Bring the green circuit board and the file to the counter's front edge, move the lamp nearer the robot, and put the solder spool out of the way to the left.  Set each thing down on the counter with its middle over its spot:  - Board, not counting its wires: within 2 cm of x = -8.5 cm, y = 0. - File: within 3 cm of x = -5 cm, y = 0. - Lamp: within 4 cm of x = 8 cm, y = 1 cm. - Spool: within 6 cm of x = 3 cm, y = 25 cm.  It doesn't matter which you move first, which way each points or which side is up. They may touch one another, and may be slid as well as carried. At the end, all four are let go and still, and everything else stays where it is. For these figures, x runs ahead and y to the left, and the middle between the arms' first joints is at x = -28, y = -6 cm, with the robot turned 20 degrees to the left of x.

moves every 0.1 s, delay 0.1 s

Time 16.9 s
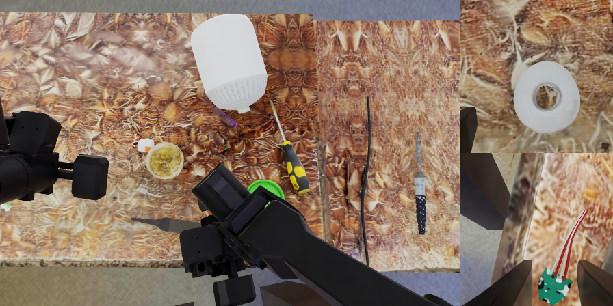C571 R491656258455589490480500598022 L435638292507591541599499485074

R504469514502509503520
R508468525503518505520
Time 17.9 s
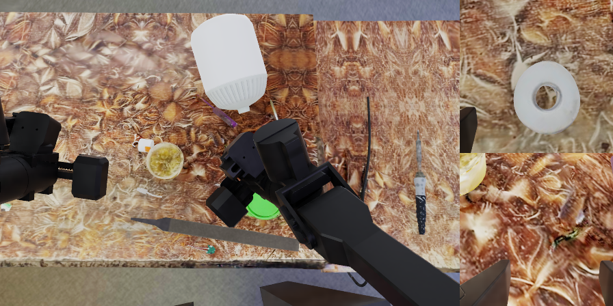C571 R506644301458569559578495562043 L435638292507591541599499485074

R516497542505530509500
R512497532504523507500
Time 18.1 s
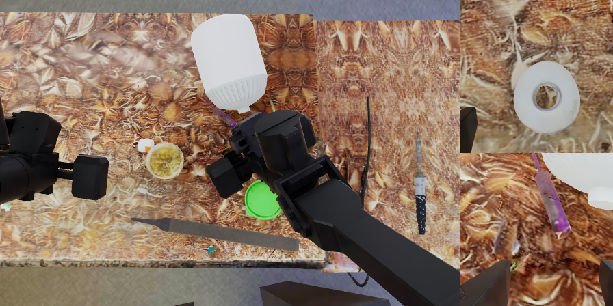C571 R510643310469565570591498542043 L435638292507591541599499485074

R507499518502513504500
R503499509501506502500
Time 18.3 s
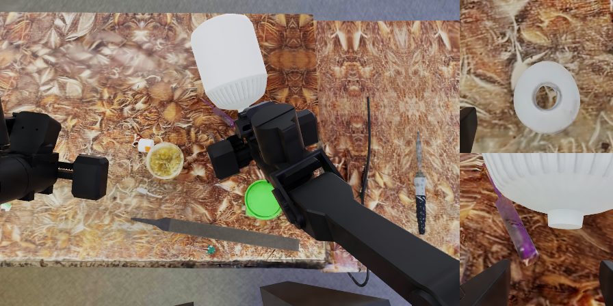C571 R511643314474563573594499534043 L435638292507591541599499485074

R501499504
hold
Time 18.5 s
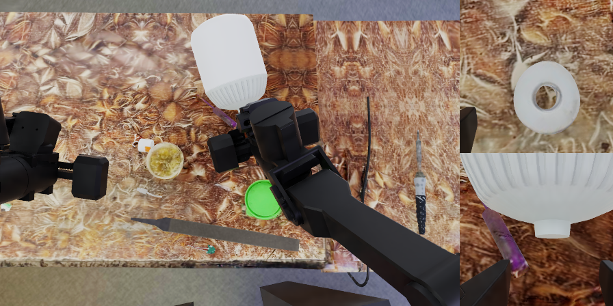C571 R512643315476562574595500531043 L435638292507591541599499485074

hold
hold
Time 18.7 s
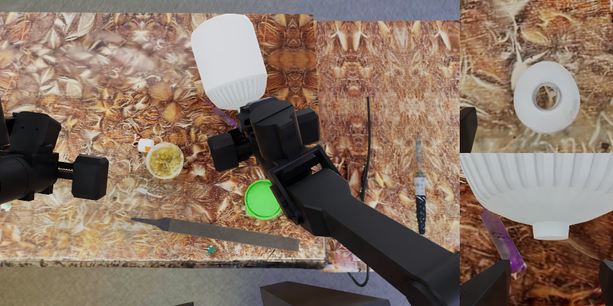C571 R512643315476562574595500531043 L435638292507591541599499485074

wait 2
R497506507
R494513514
R493515517
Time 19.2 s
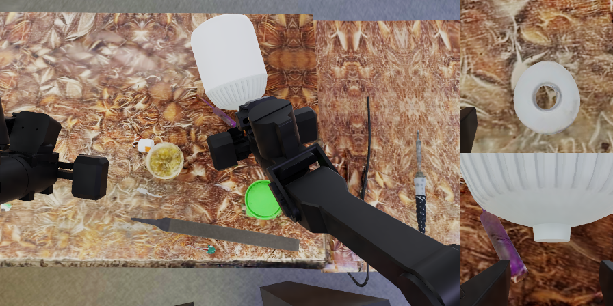C571 R511646318476562574595500531043 L435638292507591541599499485074

R493513518500501500500
R495512515
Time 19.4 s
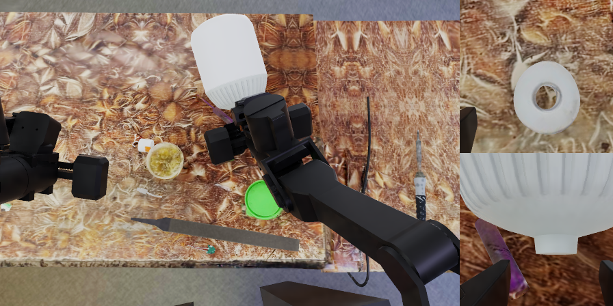C571 R509649321476562574595500531043 L435638292507591541599499485074

R496510512
R498505506500500500460
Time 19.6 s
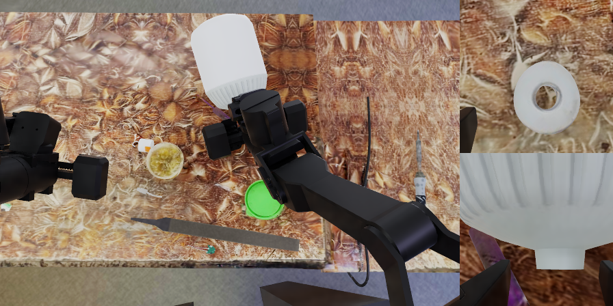C571 R508651324476563574595500531043 L435638292507591541599499485074

R500502502500500500460
R500500500500500499473
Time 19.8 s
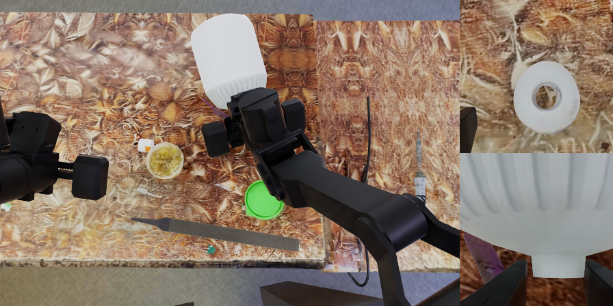C571 R508651324476563574595500530020 L435638292507591541599499485074

R501500500500500499481
R499499501500500500481
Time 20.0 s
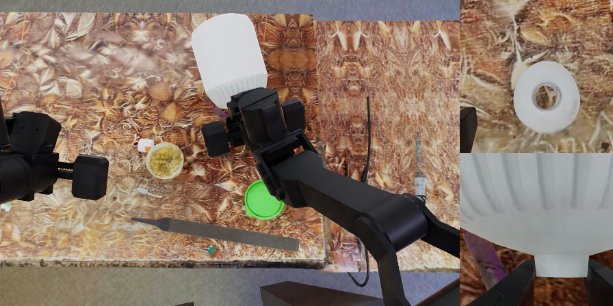C571 R508651324476563574595500531020 L435638292507591541599499485074

R501500501500500500481
hold
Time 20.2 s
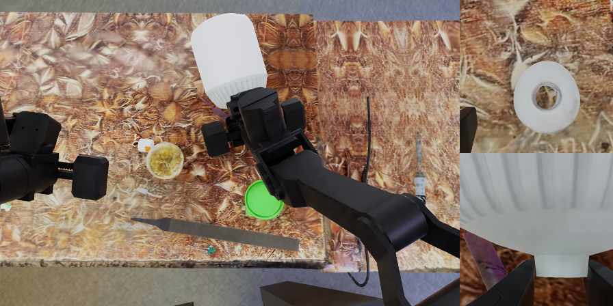C571 R508651324476563574595500531020 L435638292507591541599499485074

hold
hold
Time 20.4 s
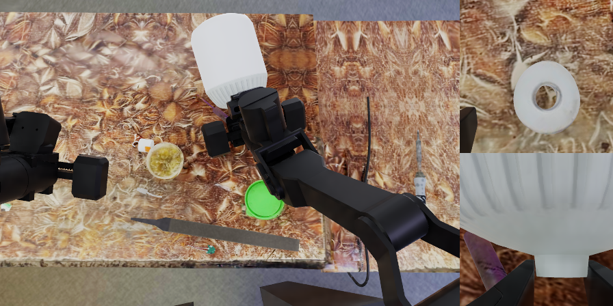C571 R508651324476563574595500531020 L435638292507591541599499485074

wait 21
R499487497
R499475494
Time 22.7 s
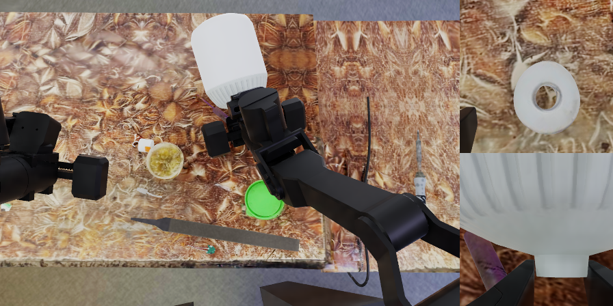C571 R509650324476563574595500531020 L435638292507591541599499485074

R498478474500498500490
R498489453500495500490
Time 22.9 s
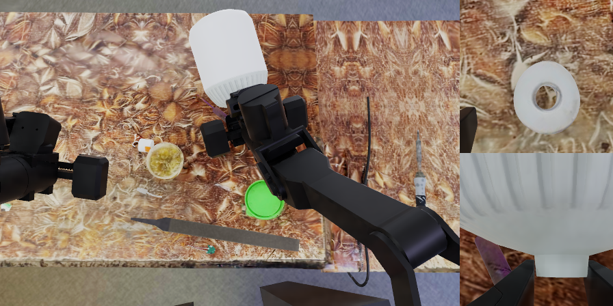C571 R508644320475563574595500532020 L435638292507591541599499485074

R497499441499494500490
R498500441500495501490
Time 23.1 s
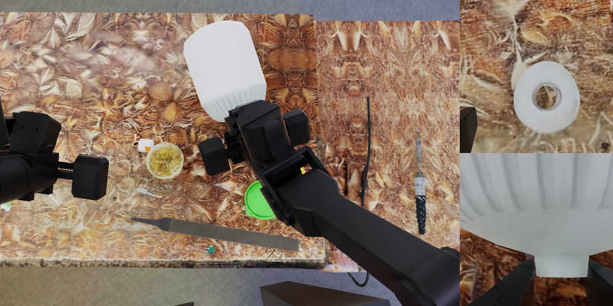C571 R507644308472564572593500537020 L435638292507591541599499485074

R498501442500495500490
R498501442500494500490
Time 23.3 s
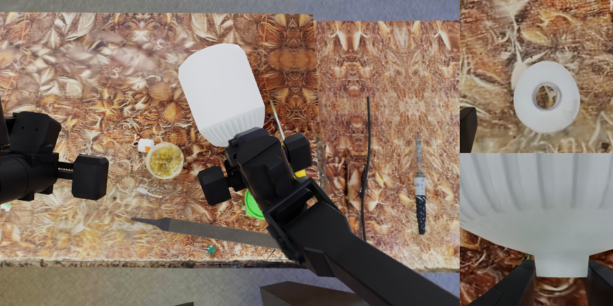C571 R506644296469563571592500540020 L435638292507591541599499485074

R498508455500496501490
R498518467500497501490
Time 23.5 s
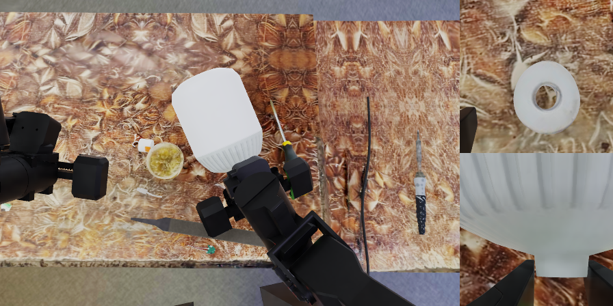C571 R506645286466564569590500544020 L435638292507591541599499485074

R499518485
R500514496
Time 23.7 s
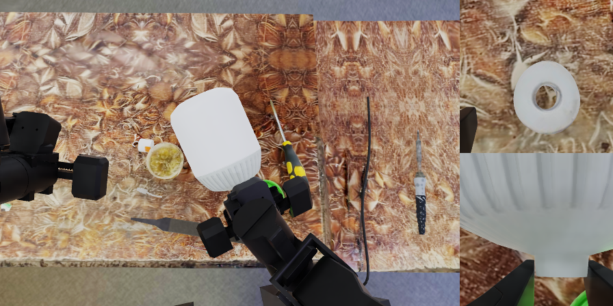C571 R505649282465563569589500545020 L435638292507591541599499485074

R500507501
R500502500
